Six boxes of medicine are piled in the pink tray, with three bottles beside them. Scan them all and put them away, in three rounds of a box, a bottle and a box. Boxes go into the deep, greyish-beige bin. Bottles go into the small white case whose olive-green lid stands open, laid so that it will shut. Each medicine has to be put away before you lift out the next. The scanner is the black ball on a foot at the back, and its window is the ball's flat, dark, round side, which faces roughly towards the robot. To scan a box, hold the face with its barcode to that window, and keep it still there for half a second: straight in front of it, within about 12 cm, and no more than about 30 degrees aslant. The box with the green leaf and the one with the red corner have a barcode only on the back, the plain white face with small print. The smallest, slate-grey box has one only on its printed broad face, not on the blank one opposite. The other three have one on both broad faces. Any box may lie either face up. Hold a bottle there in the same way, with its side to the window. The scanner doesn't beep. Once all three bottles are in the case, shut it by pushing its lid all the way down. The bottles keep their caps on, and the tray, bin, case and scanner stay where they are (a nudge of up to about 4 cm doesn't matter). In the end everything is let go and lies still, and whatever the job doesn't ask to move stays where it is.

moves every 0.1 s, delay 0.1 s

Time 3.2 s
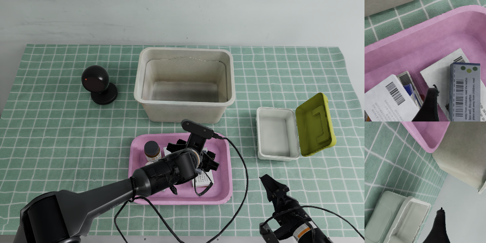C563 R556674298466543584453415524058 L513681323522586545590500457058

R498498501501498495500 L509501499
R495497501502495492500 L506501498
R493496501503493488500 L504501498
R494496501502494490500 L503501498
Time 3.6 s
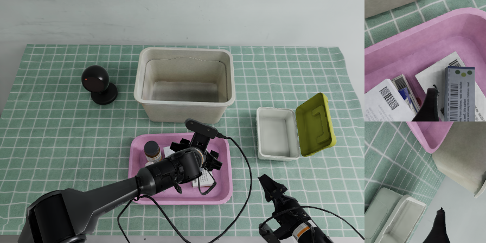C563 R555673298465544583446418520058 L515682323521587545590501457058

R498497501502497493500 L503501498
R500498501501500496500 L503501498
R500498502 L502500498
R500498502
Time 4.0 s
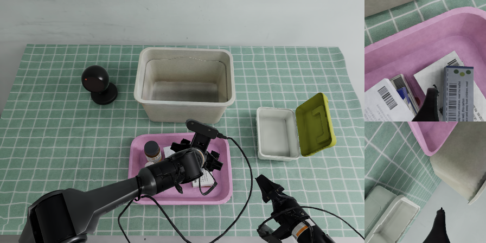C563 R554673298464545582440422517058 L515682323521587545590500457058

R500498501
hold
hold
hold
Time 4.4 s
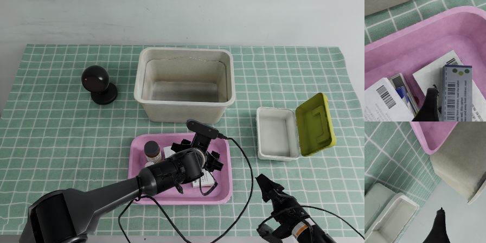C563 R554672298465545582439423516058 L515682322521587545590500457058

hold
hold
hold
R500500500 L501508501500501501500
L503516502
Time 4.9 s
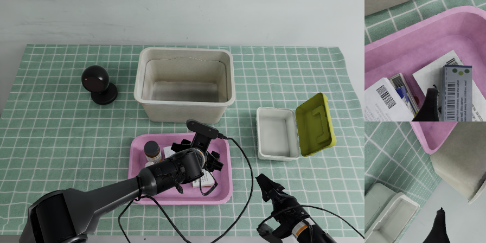C563 R554672298465545582439423517058 L515682322521587545590500457058

L504526503500502501500
L505531504500503500500
L504524504
L503520506
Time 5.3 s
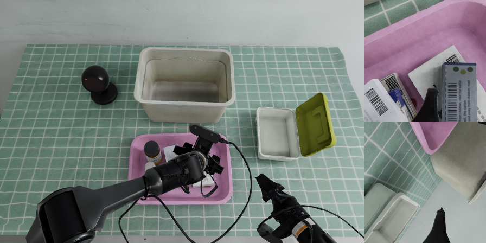C563 R554672298465545582439423517058 L517689322520588543589502454058

L503518508
L502518508
L500513507
L499510506
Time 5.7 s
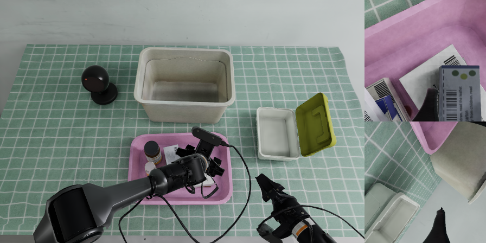C563 R554672298465545582439423517058 L518695323521588542588502453058

L500509506
L500510507
L499509506
L498509506
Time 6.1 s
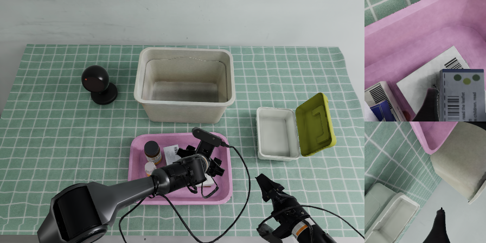C563 R554672298465545582439423517058 L519698324521588543588501453058

L498509506
L499510506
L499508505
L498505504
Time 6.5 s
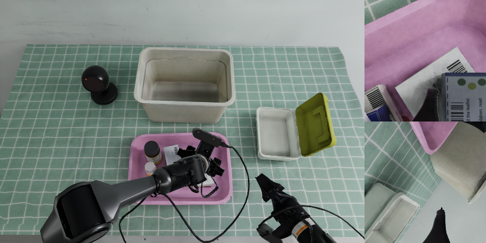C563 R554672298465545582439423517058 L519700324521588543588501453058

L498502504
L498502504
L498502504
L498501504
L498501503
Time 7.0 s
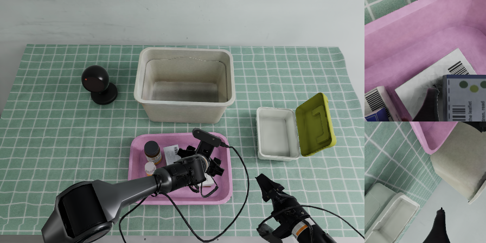C563 R554672298465545582439423517058 L519701325521588543588501453058

L499501501
hold
hold
hold
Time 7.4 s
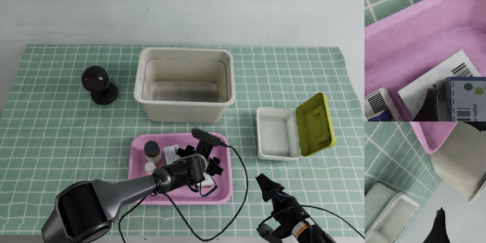C563 R554672298465545582439423517058 L519701325522587543588501453058

hold
L500500500500500500465
L500500500500500500465
L500500500500500500479
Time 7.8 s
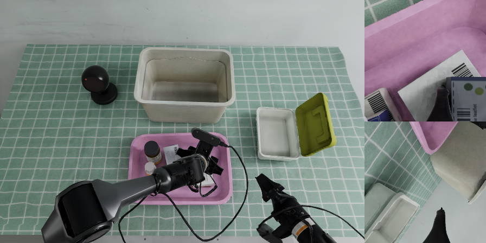C563 R554672298465545582439423517058 L519701325522587543588501453038

L500500500501500500491
L500500500500500500493
L500500500500500500493
L500500500500501500493
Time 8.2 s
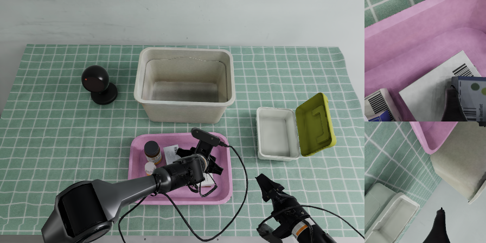C563 R554672298465545582439423517058 L518701326522587544589501454030

hold
hold
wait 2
L500489500500500500505
L499479499
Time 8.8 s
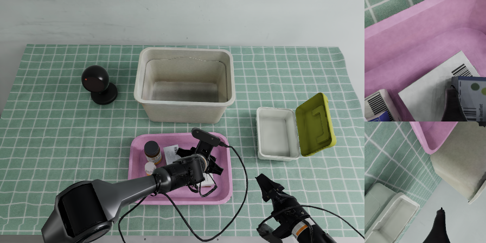C563 R554672298465545582439423517058 L519701326522587544588502453030

R496499498502496497500 L497470495495496497500
R491498497504492494500 L496461491491492493500
R486497495506487491500 L495466487486489490500
R484496494508484489500 L493473484483488489500
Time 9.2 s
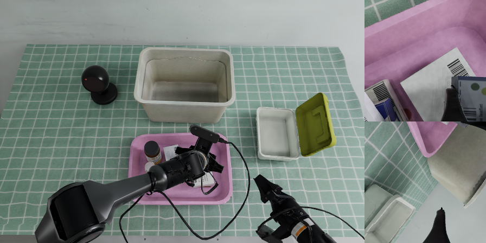C563 R552672297462545581436424512058 L518695324523589539590496457030

R482496493509482488500 L493481482481487489500
R481496492510482487500 L493485481481487489500
R480496492510481487500 L493487481481487489500
R479495492511481487500 L493488480481488489500
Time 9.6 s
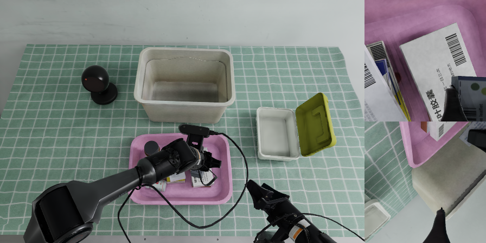C563 R547671295453544577425434493058 L515690319528593524594478474030

R479494492511481487500 L492491479481488489500
R478494491511481488500 L492493478480488489500
R478494490511481488500 L492493478480488489500
R477495490512481488500 L492493478480488489500
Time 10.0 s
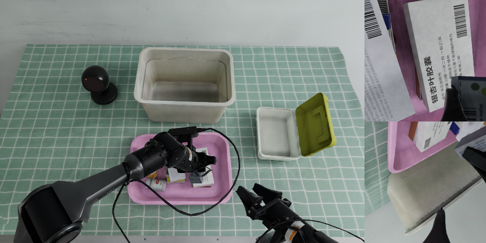C563 R540670292445544571420447471058 L512689314537592510593463494030

R477495490512481488500 L493493477480488489500
R477495490512482487500 L493492477480489490500
R477494489513482487500 L494492477480489490500
R477495489513482487500 L494492478480489489500
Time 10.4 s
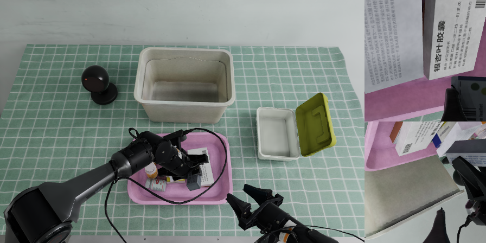C563 R533669289437545564422463449058 L509688308546589496588455517030

R479497490513484487500 L494492478480489489500
R480498490513485487500 L494491477480489489500
R480498489514485487500 L494490477479489489500
R480498489514485487500 L495490477479489489500
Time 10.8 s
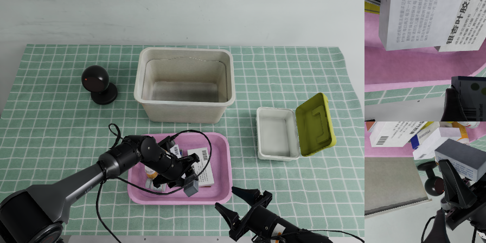C563 R525668285432546557430482431058 L507688302557581486578452540030

R479498489514486487500 L495490477479489488500
R479498489515485486500 L496490477480489488500
R479498489516486486500 L496489478480489488500
R481499489515487488500 L497489480482490489500
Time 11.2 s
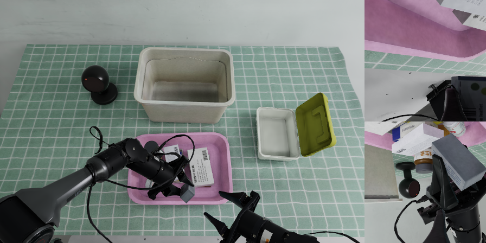C563 R518667281429548551442502418058 L504687296567571479566456561030

R487499493512491491500 L498489484486493491500
R490500495510493492500 L499489485488494491500
R491500495509494493500 L499490486489495492500
R491500496509494494500 L499490486489495492500
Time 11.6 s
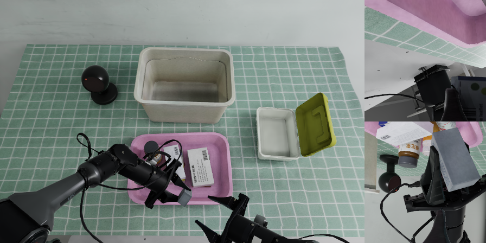C563 R512667278428549549453517413058 L502687292575562476555462575030

R492500496508495494500 L499490487490496493500
R496500499506497496500 L499490488491496493500
R499500500504499497500 L499490488491496492500
L499490487490496492500
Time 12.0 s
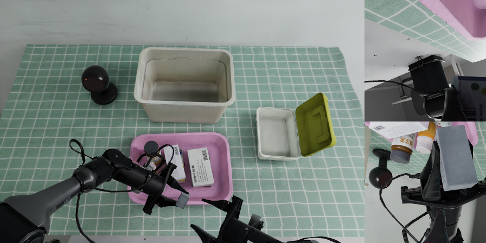C563 R510667276428550548458524412058 L501687289579556476547468582030

R501500502 L500490488491497493500
R501500502 L502490491494499494500
R501500502 L502490494497500495500
R501500502 L502490495499501496500
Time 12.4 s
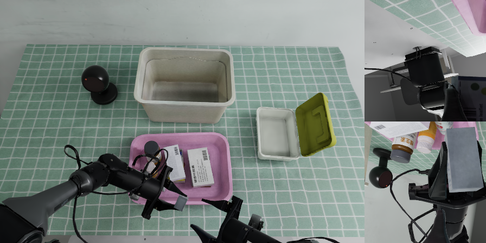C563 R510667276428550548459525413058 L500686287582551476542473587030

L502491495499502496500
L502491495499502497500
L502493496499501497500
L501495498
